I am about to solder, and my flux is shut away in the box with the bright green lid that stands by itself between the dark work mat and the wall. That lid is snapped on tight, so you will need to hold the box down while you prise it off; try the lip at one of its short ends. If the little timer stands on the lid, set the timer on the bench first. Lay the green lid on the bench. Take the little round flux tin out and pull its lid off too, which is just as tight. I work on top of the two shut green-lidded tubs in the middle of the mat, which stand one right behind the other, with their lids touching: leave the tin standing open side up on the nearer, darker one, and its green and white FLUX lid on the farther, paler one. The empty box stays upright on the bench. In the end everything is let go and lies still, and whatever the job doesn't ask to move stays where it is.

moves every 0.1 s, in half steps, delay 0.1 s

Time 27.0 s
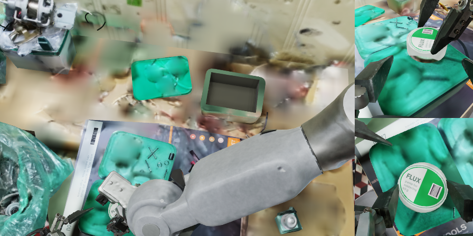C565 R464722296470594518554501584062e571612304 L461721295571541557562501422082e363617223

L534518526
Re508516499 L534518526
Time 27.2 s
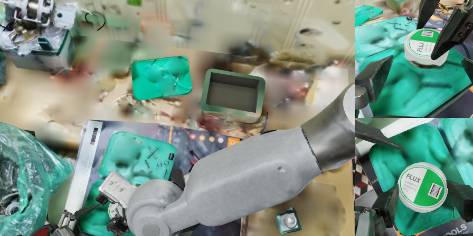C565 R464722296470594518554501584062e571613304 L464723298571541557562501422082e363621227

Re510518499 L530516524
L521512521500500500493
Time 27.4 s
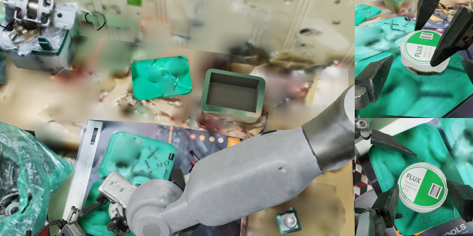C565 R464722296470594518554501584062e572613304 L468725300571541557562501422082e363624232

L517508517500500500493
L507504512500500502494
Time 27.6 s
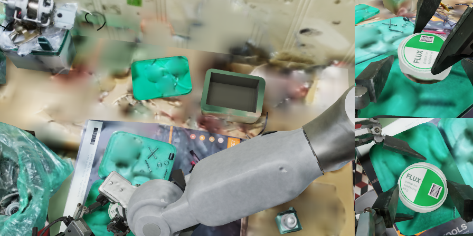C565 R464722296470594518554501584062e572614304 L470726301571541557562500422079e363626235

L502500506
L500500502500500500460
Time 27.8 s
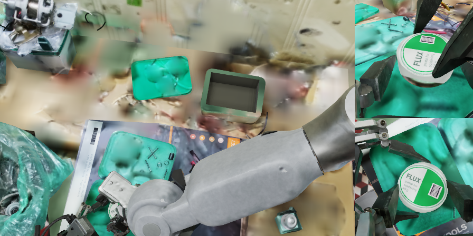C565 R464722296470594518554501584062e572614304 L471727302571542557562501422075e363627236

L500498502500500500460
L500498502502500500460
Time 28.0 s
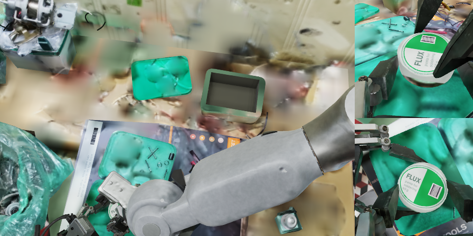C565 R464722296470594518554501584062e572615304 L471727302571542557562501422065e363627236

L500498502502500500460
L502498500500500500460
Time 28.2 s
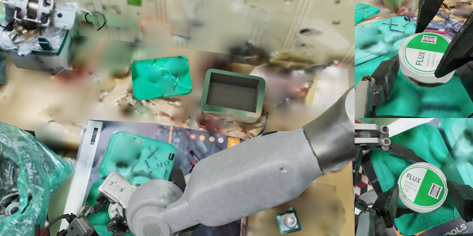C565 R464722296470594518554501584062e572615304 L470727303571541557562501422063e363627236

L502498500500500500460
hold
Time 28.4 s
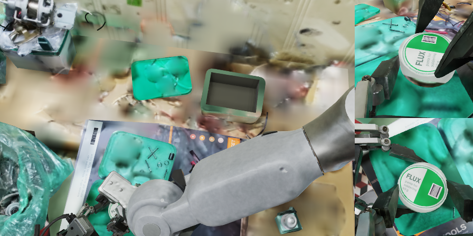C565 R464722296470594518554501584062e572615304 L470727303571541557562501422063e363627236

hold
R500490500
R500482500
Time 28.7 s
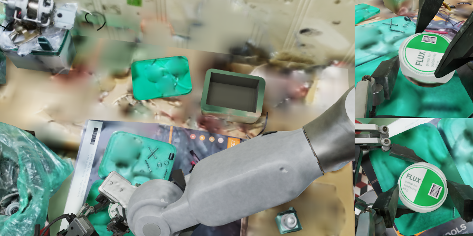C565 R464722296470594518554501584062e572614304 L471727303571542557562501422063e363627236

R498476500
R494474500 L496506498
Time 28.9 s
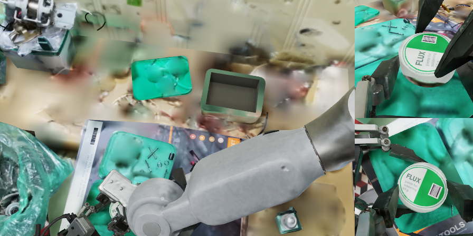C565 R465721296471594518554501584062e573614304 L471726303571541557562501422063e363627236

R492474501 L494508498
R490478499 L492512499
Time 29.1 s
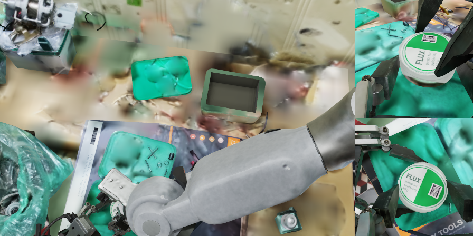C565 R465719296471594518554501584062e573612304 L471725303571540557562501422063e363627236

R496484498 L496506498
R502486500 L496504498
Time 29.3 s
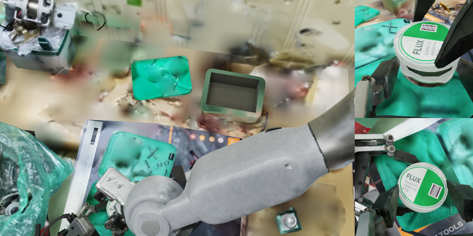C565 R464717296470594518554501584062e573611303 L471726303571541557562501422063e363627236

R502484502
R502490502
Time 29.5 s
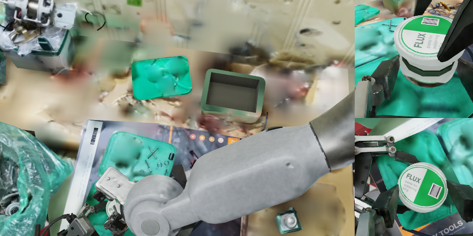C565 R464716296470594518554501584062e573611303 L471726303571541557562501422063e363627236

R500494500
R502498500
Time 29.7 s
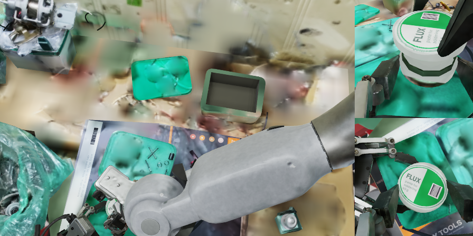C565 R464715296470594518554501584062e574610303 L471726302571541557562501422063e363627236

hold
hold
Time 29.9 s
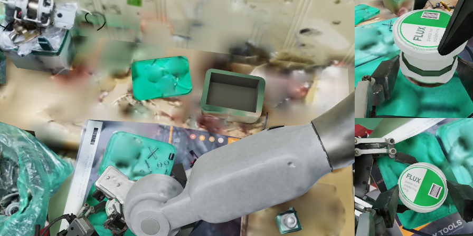C565 R464715296470594518554501584062e574610303 L471726302571541557562501422063e363627236

hold
R501504516500502500490
R500508532500506500490
R499512548500510500490
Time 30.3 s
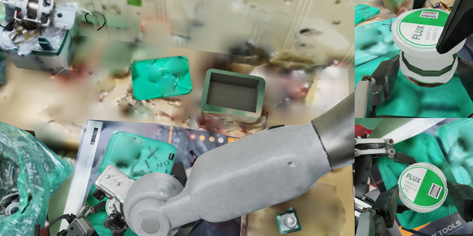C565 R464715297470594519554501584062e574610303 L471726302571541557562501422063e363627236

R498516552498512500490
R498516556500512500490 L502510500
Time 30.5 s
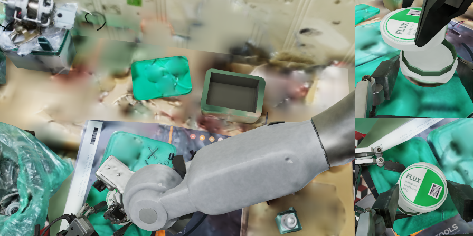C565 R464716302470594519557501582062e574611303 L471726302571541557562501422063e363627236

R498516556500512500490 L500520500
R498516554500512500490 L502524500
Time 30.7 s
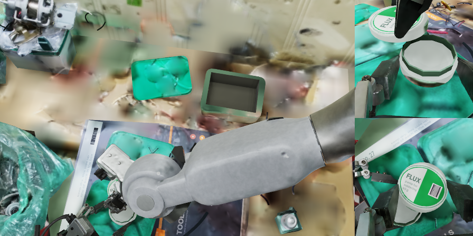C565 R464717308471594521561501580062e574612303 L470728303571541557563501422063e364627237

R498516554500512500490 L500522500
R498516552498512498490 L502518500
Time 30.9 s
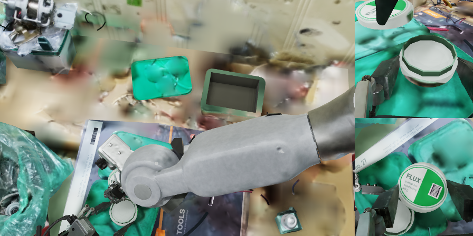C565 R463718314472593522564501577062e573613304 L470730303571541557563501422063e364629239

R496516554498512498490 L502516500
R496520554500512500490 L502508500
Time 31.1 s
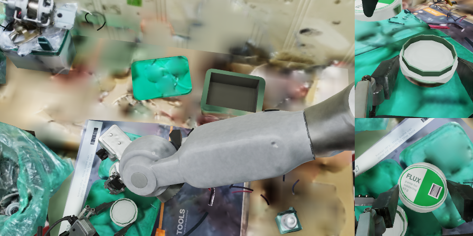C565 R463720319474594522567501574062e572614304 L470732303571541557563501422063e364630240

R498524550500510500490
R497534544500508500490 L504500500500502498521
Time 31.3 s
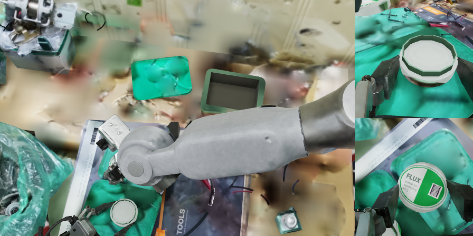C565 R463722324474594523570501572062e571615304 L470732303571542557563501422063e364631240

R497538542 L504500500500502498521
R498542530500504500490 L502500502500500500519
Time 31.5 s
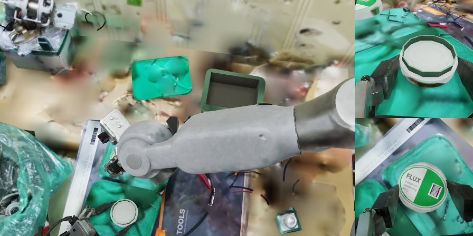C565 R463725329475594524571501570062e570617304 L470732302571541557562501422070e364631241

R500542522 L500500500500500500508
R499536508 L493490492
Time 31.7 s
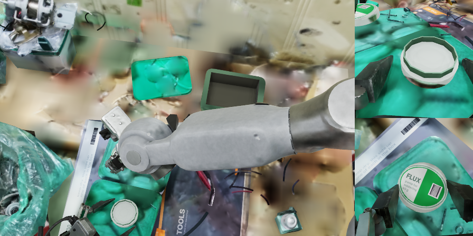C565 R463728332475594525572501569062e569619305 L470733303571541557562501422083e364631240

R500530502 L487480487
R498516500 L477462484498498502500
